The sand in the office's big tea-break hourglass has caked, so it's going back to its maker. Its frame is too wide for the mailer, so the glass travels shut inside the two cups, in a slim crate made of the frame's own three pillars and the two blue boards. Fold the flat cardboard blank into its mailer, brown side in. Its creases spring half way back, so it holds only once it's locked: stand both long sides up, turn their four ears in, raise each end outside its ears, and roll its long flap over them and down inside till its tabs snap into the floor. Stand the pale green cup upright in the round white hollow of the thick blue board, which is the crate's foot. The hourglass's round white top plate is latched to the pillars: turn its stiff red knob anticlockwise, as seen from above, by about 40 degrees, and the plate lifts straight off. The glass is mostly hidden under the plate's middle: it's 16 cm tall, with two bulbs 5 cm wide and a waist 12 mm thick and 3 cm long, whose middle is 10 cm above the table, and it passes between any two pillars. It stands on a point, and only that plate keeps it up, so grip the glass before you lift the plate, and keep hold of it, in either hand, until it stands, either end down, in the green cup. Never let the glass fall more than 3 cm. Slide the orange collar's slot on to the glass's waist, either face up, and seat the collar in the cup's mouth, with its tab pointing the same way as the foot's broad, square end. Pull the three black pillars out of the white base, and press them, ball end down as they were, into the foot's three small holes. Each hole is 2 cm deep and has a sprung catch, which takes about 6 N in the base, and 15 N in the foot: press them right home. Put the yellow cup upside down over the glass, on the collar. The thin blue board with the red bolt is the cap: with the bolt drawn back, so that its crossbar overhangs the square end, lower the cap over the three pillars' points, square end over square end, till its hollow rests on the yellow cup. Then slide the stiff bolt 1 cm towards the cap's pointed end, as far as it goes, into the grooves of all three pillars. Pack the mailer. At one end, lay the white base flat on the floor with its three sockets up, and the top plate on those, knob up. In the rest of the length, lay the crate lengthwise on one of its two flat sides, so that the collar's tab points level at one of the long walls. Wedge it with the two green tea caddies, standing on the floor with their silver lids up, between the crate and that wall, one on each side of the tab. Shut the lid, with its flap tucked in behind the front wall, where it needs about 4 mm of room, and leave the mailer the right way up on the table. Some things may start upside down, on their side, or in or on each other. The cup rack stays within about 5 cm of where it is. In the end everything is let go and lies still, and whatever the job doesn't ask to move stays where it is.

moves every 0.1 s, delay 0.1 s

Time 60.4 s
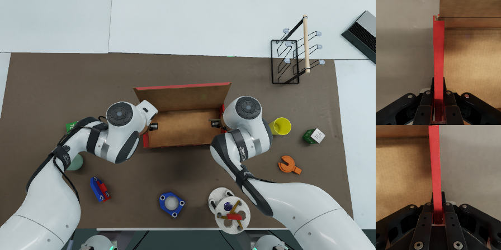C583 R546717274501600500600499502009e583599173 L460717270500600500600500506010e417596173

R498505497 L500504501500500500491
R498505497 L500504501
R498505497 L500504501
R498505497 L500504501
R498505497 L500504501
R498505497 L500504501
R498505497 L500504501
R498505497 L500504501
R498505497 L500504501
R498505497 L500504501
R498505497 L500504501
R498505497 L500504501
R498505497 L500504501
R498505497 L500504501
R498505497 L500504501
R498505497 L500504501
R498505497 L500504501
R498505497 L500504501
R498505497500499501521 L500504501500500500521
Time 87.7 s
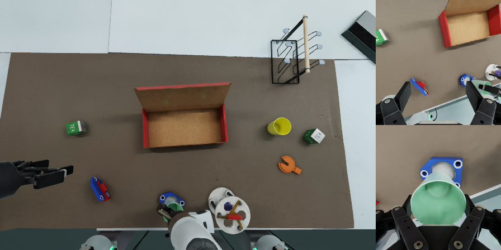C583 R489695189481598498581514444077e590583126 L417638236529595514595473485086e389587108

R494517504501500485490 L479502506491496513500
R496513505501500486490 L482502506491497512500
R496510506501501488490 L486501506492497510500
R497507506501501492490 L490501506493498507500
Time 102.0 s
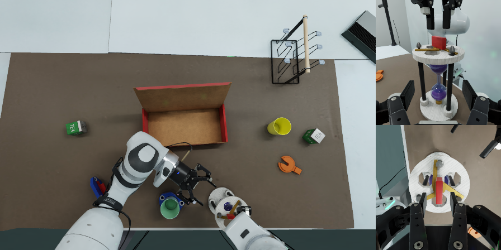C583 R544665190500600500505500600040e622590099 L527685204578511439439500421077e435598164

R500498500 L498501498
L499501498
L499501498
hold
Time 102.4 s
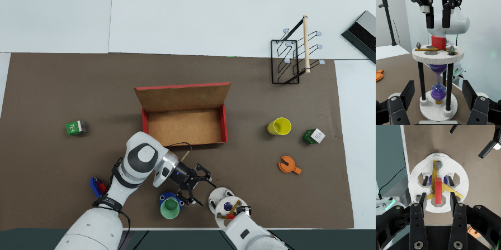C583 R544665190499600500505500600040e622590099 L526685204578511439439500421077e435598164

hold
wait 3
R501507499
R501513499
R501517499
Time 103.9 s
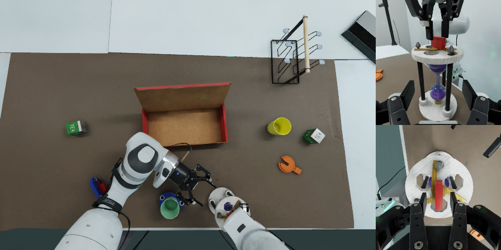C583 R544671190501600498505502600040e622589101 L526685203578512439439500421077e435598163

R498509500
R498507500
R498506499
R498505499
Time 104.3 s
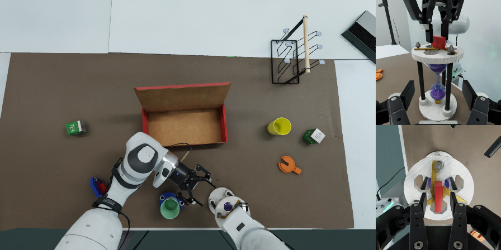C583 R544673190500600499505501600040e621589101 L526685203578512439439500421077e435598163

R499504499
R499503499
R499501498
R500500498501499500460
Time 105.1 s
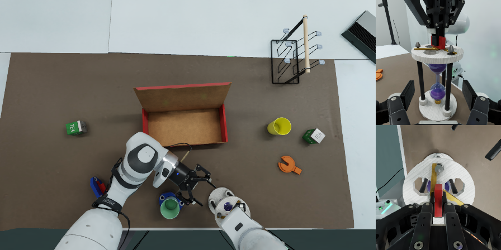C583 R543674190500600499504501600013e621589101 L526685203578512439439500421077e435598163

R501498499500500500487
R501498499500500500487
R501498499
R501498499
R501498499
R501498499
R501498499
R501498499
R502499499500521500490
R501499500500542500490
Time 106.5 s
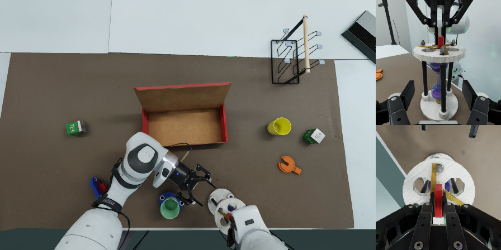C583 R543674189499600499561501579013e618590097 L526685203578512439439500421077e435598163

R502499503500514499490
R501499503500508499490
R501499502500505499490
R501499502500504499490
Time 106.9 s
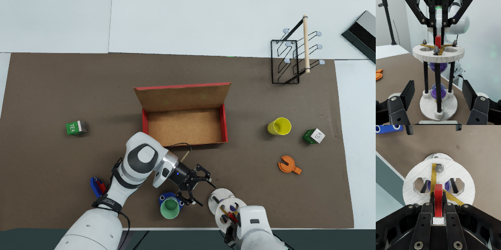C583 R543674189500600500568500573013e616590095 L526685203578512439439500421077e435598163

R501499502500503499490
R501499502
R500499502
hold
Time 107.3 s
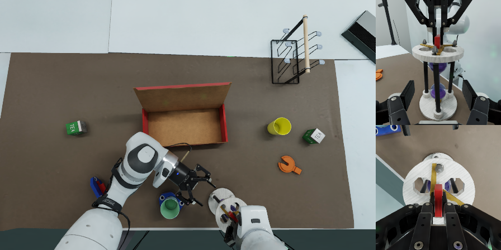C583 R544674190500600500570500571013e615590095 L526685203578512439439500421077e435598163

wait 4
L507501494
L514501489
R499499501 L525503480
L533503475
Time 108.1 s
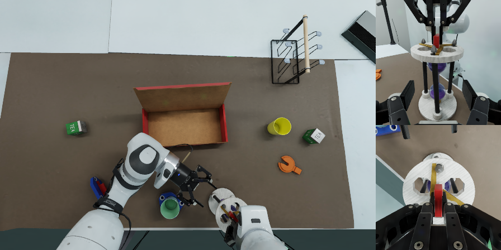C583 R544674190500600500570500571013e615590095 L528686201577513438437500422077e436598162

L536502475
L534501479498497498500
L528501484498496498500
L523500489498496497500
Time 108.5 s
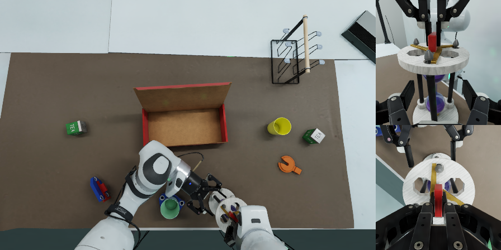C583 R544674190500600500570500571013e615590095 L538687192576515437436500423077e438598160

L519500492498496497500
L516500494498496497500
L514500496498496498500
L513500497498496498500
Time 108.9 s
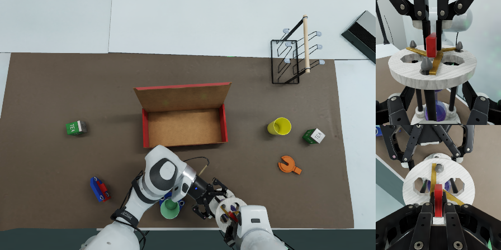C583 R544674190500600500570500571013e615590095 L542688189576515437436500423077e439598158

L513500497498496498500
L513500496497496497500
L512500497497496497500
L511500499497496498500
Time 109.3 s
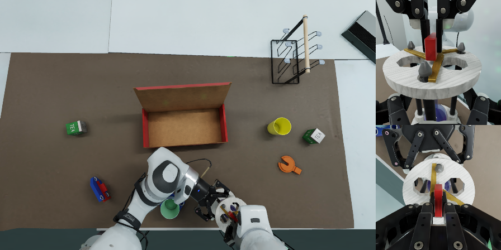C583 R544674190500600499570500571013e615590095 L544688188576515437436500423077e439598158

L509501500498496498500
L508501501498496498500
L507500501498496498500
L507500502498497497500
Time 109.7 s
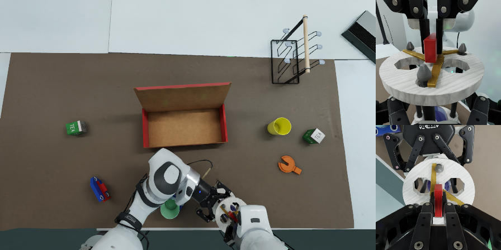C583 R544674190500600499570500571013e615590095 L545688187576515437436500423077e440598157

L506500502498497497500
L504501501498497498500
L502503501
L500504501499499499460
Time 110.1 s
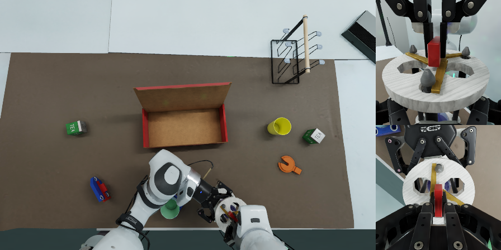C583 R544674190500600499570500571013e615590095 L546687187578512439439499421077e440598157

L500503501500500499460
L500502502500500499460
L500502502501500499460
L500502501501501499460
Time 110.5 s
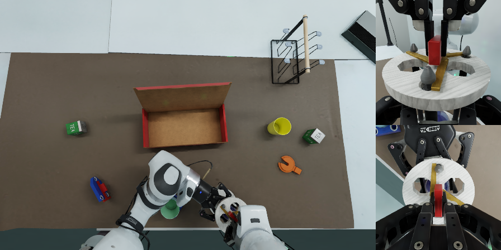C583 R544674190501600500570500571013e615590095 L546687187579512440439499421052e440598157

L500502501501501500460
L500502501500501500460
L500502501
L500502501
L500502501
L500502501
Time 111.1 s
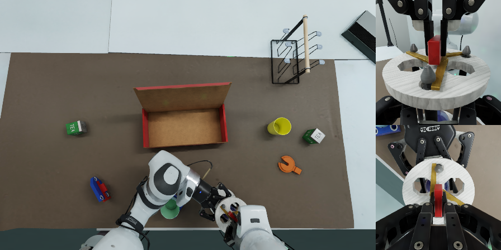C583 R544674190501600500570500571013e615590095 L546687187579512440439500421052e440598158

L500502501
L500502501
R501500501500481501490 L500502501
R500500501500462501490 L500502501
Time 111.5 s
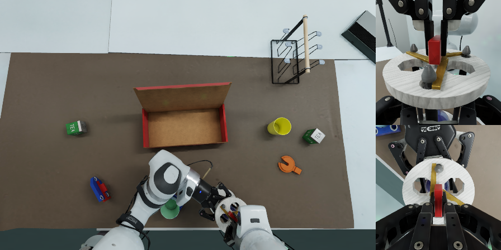C583 R544674190501600500567500575013e616590096 L546687187579511439439500421052e440599158

R500500500500449501490
R500500499499443501490 L499502499
R499500499499441501490 L499502498
R499500498500440501490 L498502498
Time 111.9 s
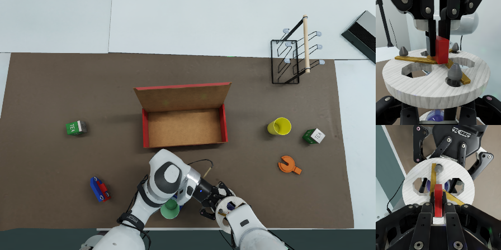C583 R544673190501600500515500599013e620589100 L547687188579511439439500421052e440599158

R499500498500439501490 L498502498
R499501498500439501490 L498502498
R499502498500457501490 L498502498
R498502498500476501490 L498502497
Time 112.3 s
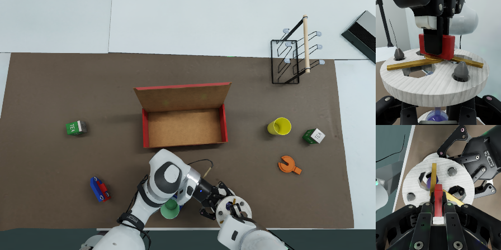C583 R544673191501600500457501590013e625589104 L547687188579511439439500421052e440599158

R498503497500497501490 L499502497
R498503497500509501490 L499502497
R498503497500510501490 L499502497
R498503497500508501490 L499502497
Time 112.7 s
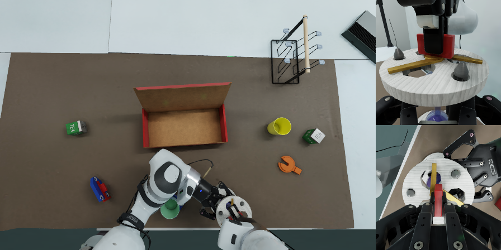C583 R544673191501600500455501589013e627589105 L547687188579511439439500421052e440599158

R498504497500505501490 L498502497
R499504496500504501490 L498502497
R499505496500504501490 L499502497
R499505496500503500490 L499502497
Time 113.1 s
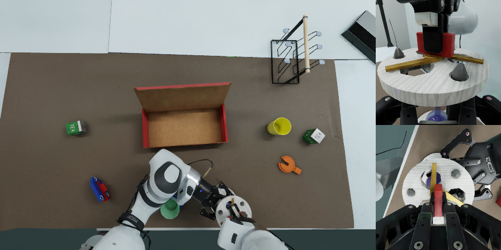C583 R544672191501600500458500591013e626589105 L547687188579511439439500421052e440599158

R499505496 L499502497
R500505496 L499502497
R500504496 L499502497
R500503497 L499502497
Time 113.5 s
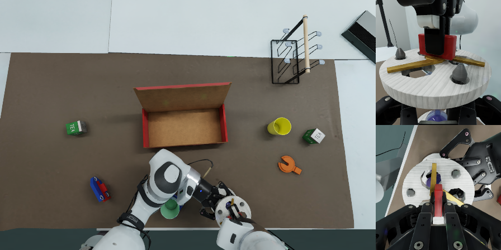C583 R544673191501600500459500591013e626589104 L547687188579511439439500421052e440599158

R500501498 L499502497
L498502497
R500499498 L498502497
R500499498 L499502497
R500499498 L498502497
R500499498 L499502497
R500499498 L498502497
R500499498 L499502497
R500499498 L499502497
R500499498 L498502497
R500489498 L498502497
R500479498 L499502497
R500465498 L498502497
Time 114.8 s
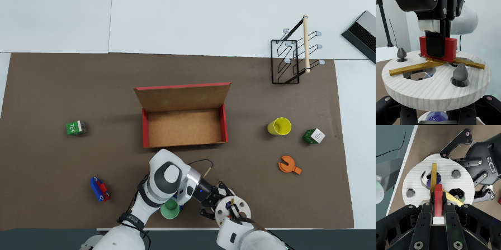C583 R544673190501600500460500592013e626589104 L547687188579511439439500421052e440599158

R500453499 L499502498
R500461500 L499502498
R504462506 L499502498
R509463513 L499502498
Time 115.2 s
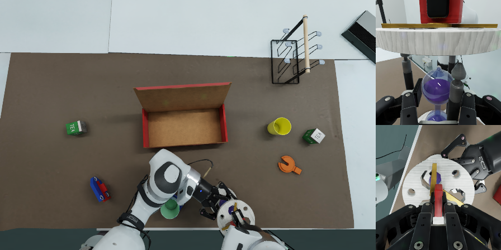C583 R543661189499600501460499592013e627590102 L547687188579511439439500421052e440599158

R512462517 L499502498
R520466529 L499492498
R527472538 L498483498
R531480545 L498474498
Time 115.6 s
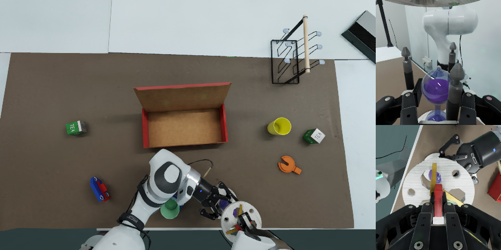C583 R546651193497600501460498592013e627590102 L546687188578511439439500421052e440599158

R534491549499499496490 L499460499
R534500552499499495490 L499445500
R534506553499499494490 L500432501
R533513553499499494490 L500420502500498496490
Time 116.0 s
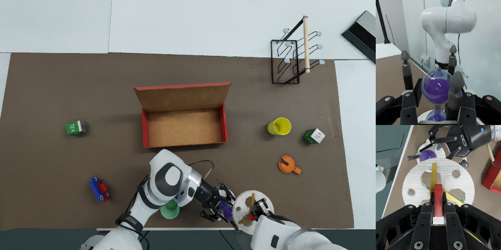C583 R555648202496600500460498592013e626589104 L546684187577515438437497422052e437597156

R523512543500499495490 L500429503500498495490
R523516543500499495490 L499428503499498495490
R524518544501499495490 L498429503499498495490
R528525546501499495490 L498425503499498495490
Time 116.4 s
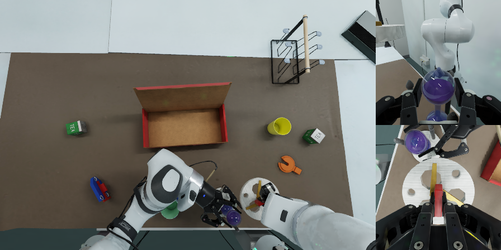C583 R561652211496600499460499592013e624588108 L546672187577516438437498422052e431592154

R530531547501499495490 L499420503499498495490
R530536546500499495490 L499417503499498495490
R528542542500499494490 L499415503500498495490
R526546539500499494490 L499415503500498495490
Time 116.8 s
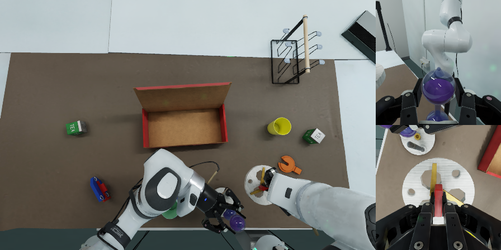C583 R567659220495600499461499592013e622586112 L546659187577516438437497422052e425589151

R525547536501498494490 L499417503500498495490
R524550532501498494490 L490423503499498495490
R523551529501498495490 L480430503499498495490
R523551527500498495490 L472435502499498495490
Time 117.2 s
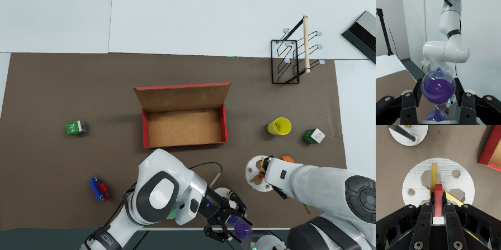C583 R571672227496600500461499592013e619584117 L545645187577516438438497422052e417587149

R522552524500498495490 L462446502499498495490
R520554522500498494490 L454456500499498494490
R519554521501498494490 L449464498498497494490
R517556518501497494490 L446471497498497494490
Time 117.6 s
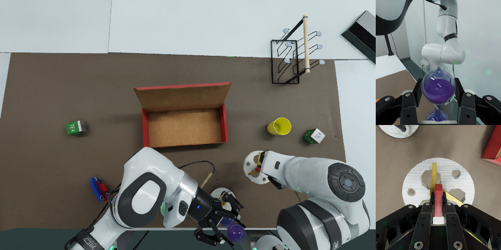C583 R574685231496600500462499592013e616583123 L536641189577518439438498421052e409585147

R517556517500497495490 L445474495498498493490
R517556515500497495490 L446476495499498493490e454496480
R515552513500498495490 L447479494499499492490e458498479
R513549512500498495490 L447482494499499492490
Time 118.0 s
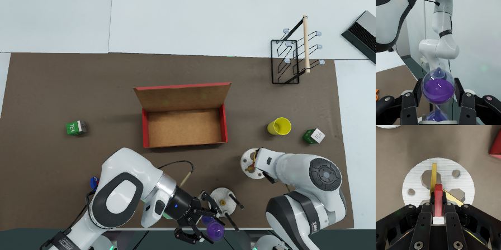C583 R576700233497600500462499592013e612583130 L522644189578518440439496420052e401584144

R511544510500497496490 L452483494500499492490
R510535509499497497490 L454486493500499492490
R509528508499497497490 L454488493500499491490
R508521508499498498490 L456488494500499491490
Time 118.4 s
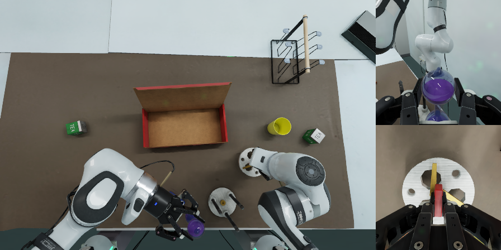C583 R577709234498600500461499592013e608583135 L510650188578518440440495420052e395584142

R507521507 L457491496500499491490
R507522507 L458494496501498492490
R507524506500498498490 L462494497501498492490
R507523506500498498490 L469493497501498491490
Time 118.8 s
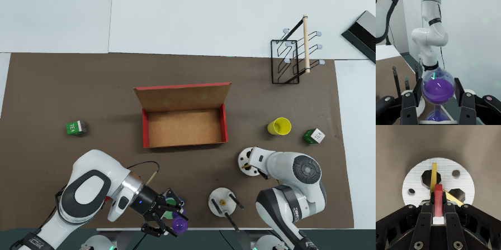C583 R577712234498600500462499592013e607583138 L498659188578519440440495420052e392584141

R507521506499497497490 L476490497500499491490
R507518506499497497490 L481488498500499491490
R506515507499497498490 L485486499500499492490
R506513507500498498490 L489483502501499492490
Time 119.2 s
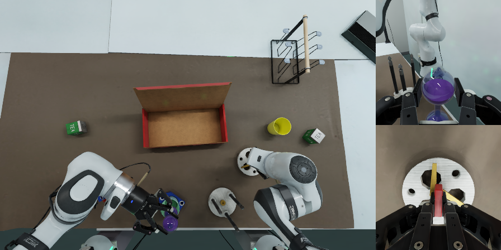C583 R577715234499600500461499592013e605583139 L492665187578518440440495420052e391584141

R506512507 L492482503501499492490
R506512506500498498490 L494482504501499492490
R506512506499498498490 L495483505501499493490
R506512506499498498490 L496485506500499493490
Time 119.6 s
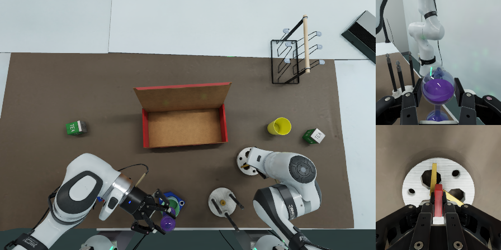C583 R577716234498600500461499592013e605583140 L491667186579517441440496420052e391584142

R507512506499498498490 L496486507500498493490
R507512506499497498490 L497487507500498493490
R507511506500497498490 L497484507501499493490
R505510506500498498490 L498481508501499493490
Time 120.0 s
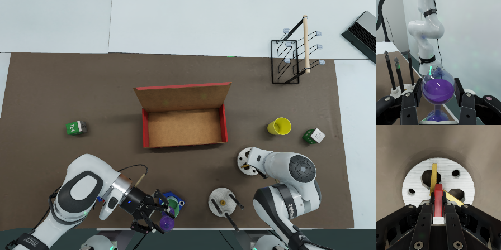C583 R578717234499600500461499592013e605583141 L490669185579517441440496420052e392584142

R503507505 L499478508501499493490
R500503504 L499477508500499493490
R500500500500500500490 L500500500500500500490
hold
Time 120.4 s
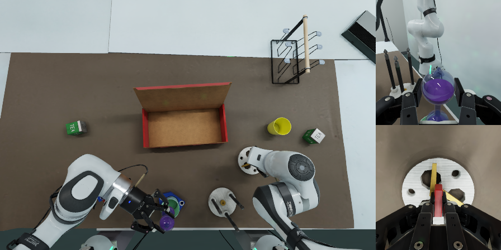C583 R579718235499600500460499592013e604583142 L490670185578518440440496420052e393584143

hold
L502495503
L502492504
L502491504
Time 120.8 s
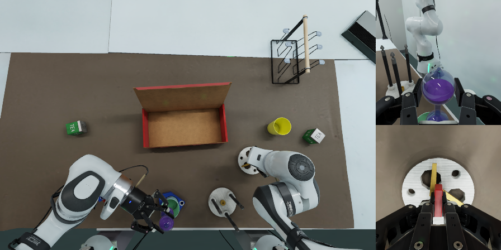C583 R579718235499600500460499592013e604583142 L489672184578518440440494420052e393584143

L502491504
L502491504
L502492503
L502493501
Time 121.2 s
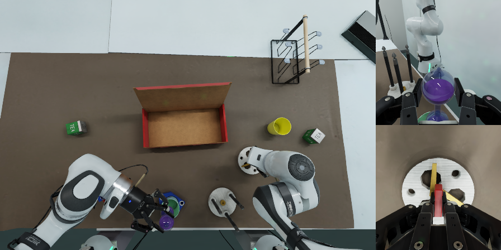C583 R579718235499600500460499592013e604583142 L490671186578519440440496420052e393584143

L502494499
L501495499
L501495499
L501495499
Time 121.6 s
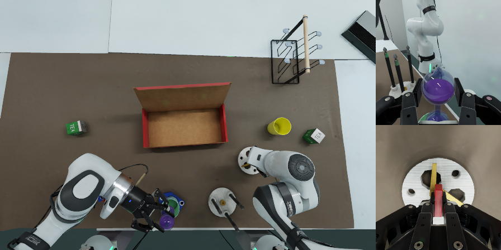C583 R579718235499600500460499592013e604583142 L490671186578519440440496420052e393584143

L500496498
L500498498
hold
hold
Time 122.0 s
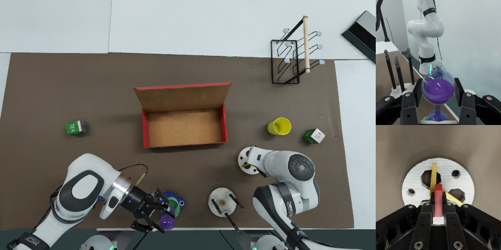C583 R579718235499600500460499592013e604583142 L490670186578518441440497420052e393584143

L499501498
L499501498
hold
hold
hold
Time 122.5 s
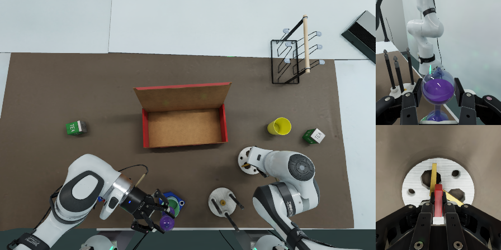C583 R579718235499600500460499592013e604583142 L490670185578517440440496420052e393584142

hold
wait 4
R500500500500500500522
R500500500500500500522
R500500500500500500522
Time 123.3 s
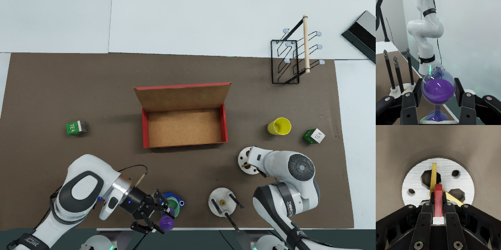C583 R578718235499600500460499592022e604583142 L490670185578517440440496420052e393584142

R500500500500500500512
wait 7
R500492500
R500484500
R500472499
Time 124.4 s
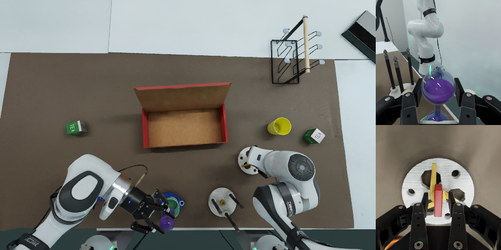C583 R578718235499600501460499592035e604583141 L490670185579517441440496420052e393584142

R501462498
R514448493499508501520
R527439489500515501520
R540446485500519501519
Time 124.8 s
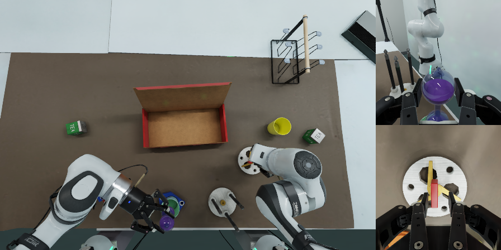C583 R580709237497600499466500594048e607583137 L490670185579517441440496420052e393584142

R548457482501519501506
R551469480501518500500
R552483478500518500500
R551491477500518499500
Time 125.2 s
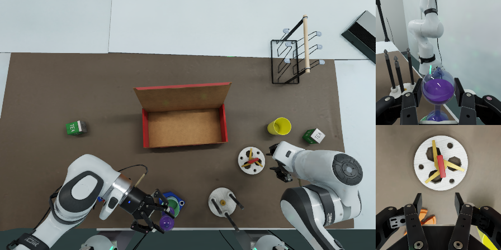C583 R593698235494600501485498599054e614583127 L490670185579517441440496420052e393584142

R551495478500518499500
R550498478500518499500
R550500478500518500500
R549502478500517500500
